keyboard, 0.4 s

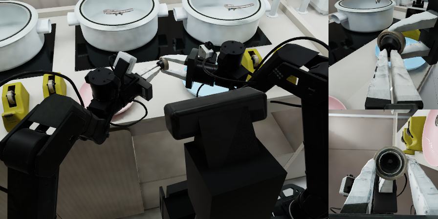R 7 483 571, -94 0 34, 0 100 0, 40. L -23 483 551, 64 0 77, 77 0 -64, 4. Camera 658, 0 77 64, 100 0 0

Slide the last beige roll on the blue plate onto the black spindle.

R> a3 r1 s3 q12 x40 L> x4
